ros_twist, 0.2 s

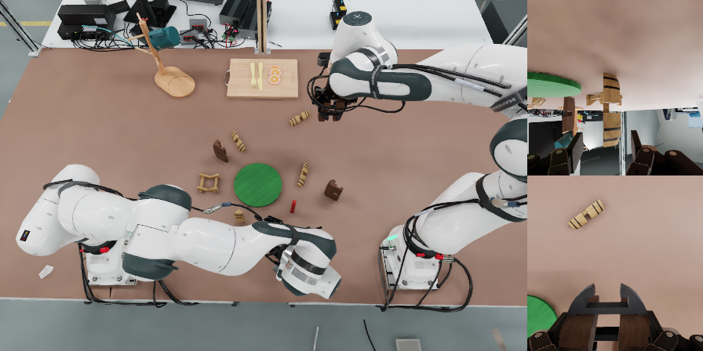R 401 -242 267, 0 0 -100, 4 -100 0, 83. L 43 32 92, 63 71 -32, -75 66 0, 54. Camera -281 -27 1123, 44 2 -90, 2 -100 -1

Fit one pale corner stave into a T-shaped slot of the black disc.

right_twist: {linear: {x: 0.000, y: 0.000, z: 0.000}, angular: {x: 0.00, y: 0.00, z: 0.00}}
right_gripper: {position: 0.044}
left_twist: {linear: {x: -0.001, y: -0.003, z: -0.002}, angular: {x: 0.00, y: 0.00, z: 0.00}}
left_gripper: {position: 0.054}
